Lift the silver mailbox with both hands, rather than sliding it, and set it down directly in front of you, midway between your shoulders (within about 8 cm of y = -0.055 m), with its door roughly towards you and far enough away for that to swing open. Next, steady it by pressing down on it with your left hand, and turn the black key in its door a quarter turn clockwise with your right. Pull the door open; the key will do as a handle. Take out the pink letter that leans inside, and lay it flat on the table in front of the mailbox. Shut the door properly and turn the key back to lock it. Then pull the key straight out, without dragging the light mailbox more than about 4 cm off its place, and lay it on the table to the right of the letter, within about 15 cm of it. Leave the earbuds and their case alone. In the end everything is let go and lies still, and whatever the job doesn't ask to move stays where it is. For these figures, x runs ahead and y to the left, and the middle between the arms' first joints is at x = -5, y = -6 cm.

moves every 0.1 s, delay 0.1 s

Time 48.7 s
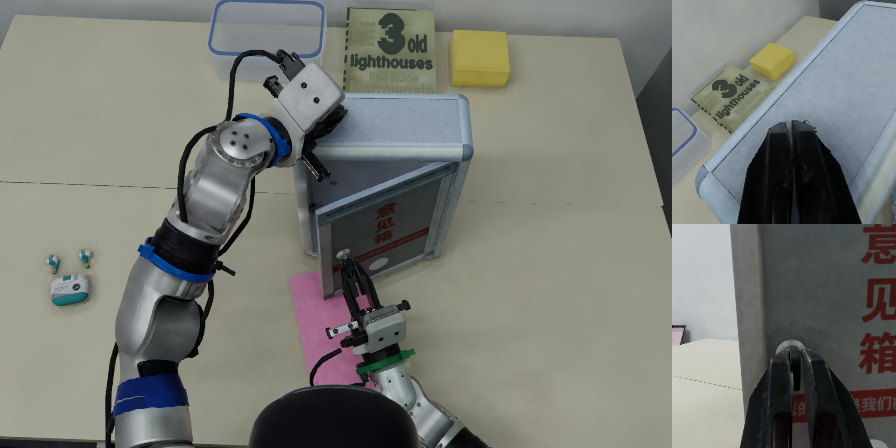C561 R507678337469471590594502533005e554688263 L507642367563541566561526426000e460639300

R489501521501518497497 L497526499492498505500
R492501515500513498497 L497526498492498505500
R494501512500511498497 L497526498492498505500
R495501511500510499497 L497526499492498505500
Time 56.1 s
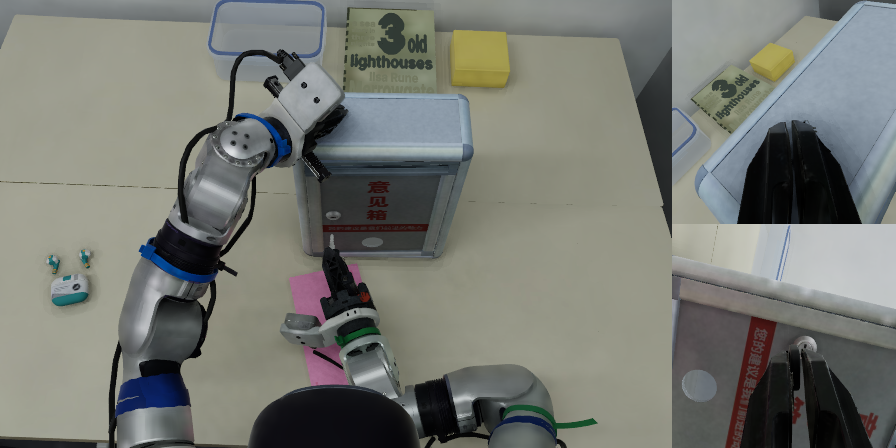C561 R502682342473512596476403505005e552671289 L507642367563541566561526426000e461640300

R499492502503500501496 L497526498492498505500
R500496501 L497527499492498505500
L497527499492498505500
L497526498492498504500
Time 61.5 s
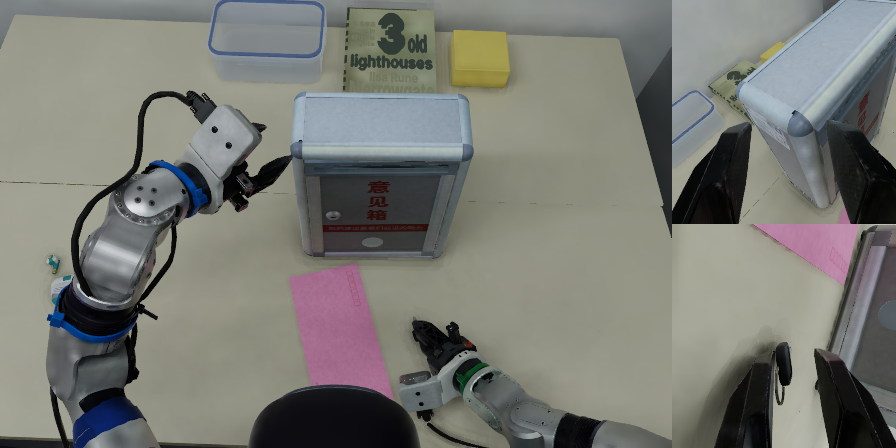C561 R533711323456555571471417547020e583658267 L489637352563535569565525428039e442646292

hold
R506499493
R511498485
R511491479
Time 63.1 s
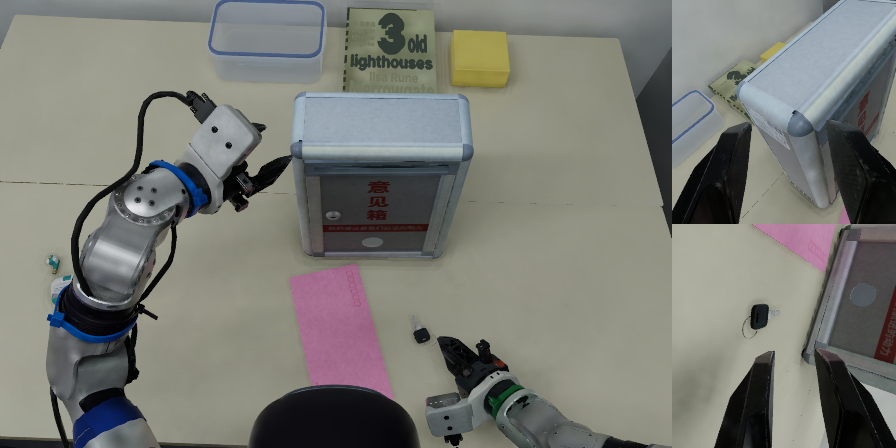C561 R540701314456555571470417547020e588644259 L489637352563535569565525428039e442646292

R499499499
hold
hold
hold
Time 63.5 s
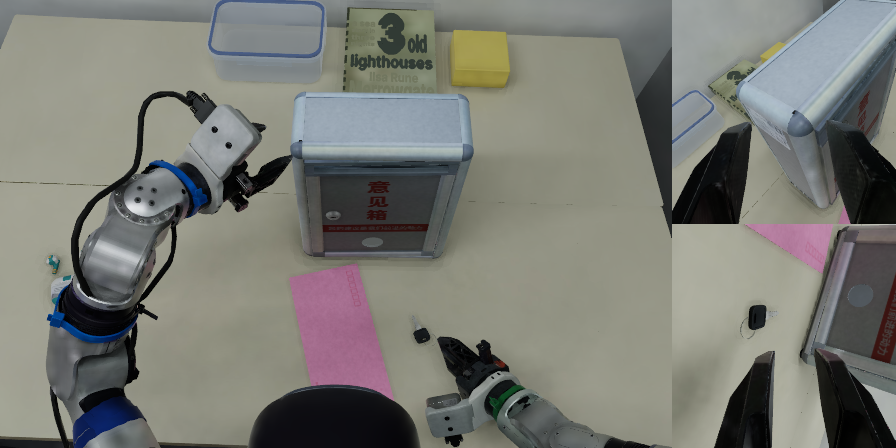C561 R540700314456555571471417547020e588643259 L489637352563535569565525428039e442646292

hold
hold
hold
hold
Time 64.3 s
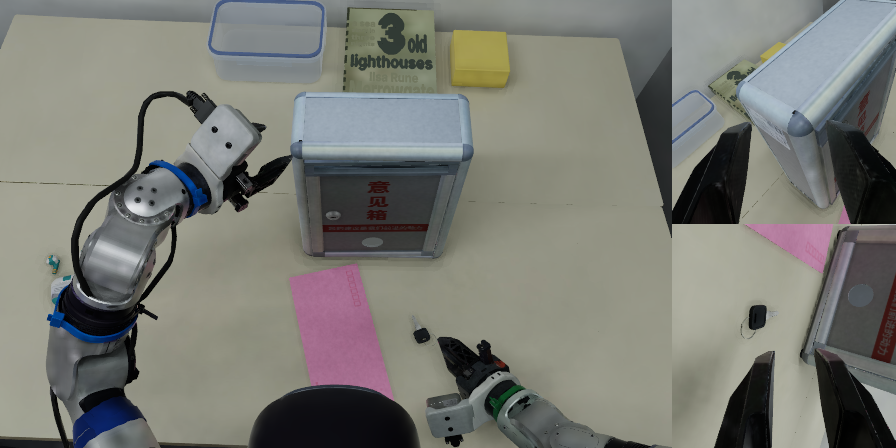C561 R540700313456555571471417547020e588643259 L489637352563535569565525428039e442646292

hold
hold
hold
hold
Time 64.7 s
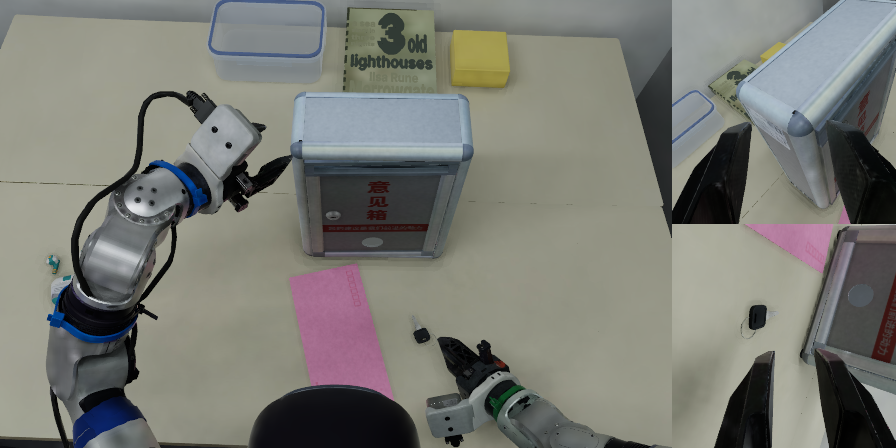C561 R540700313456555571471417547020e588643259 L489637352563535569565525428039e442646292

done
